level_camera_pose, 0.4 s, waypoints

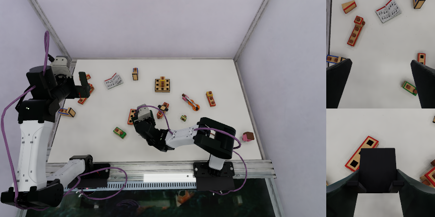R -99 831 401, -41 31 86, 90 -2 43, 51. L -343 607 437, 2 50 87, 100 0 -3, 87. Camera 928, 2 88 48, 100 -2 0
R475708350459531586590498543051 L414652359502550587600500497087

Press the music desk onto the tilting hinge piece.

R454706344431526568571502571010
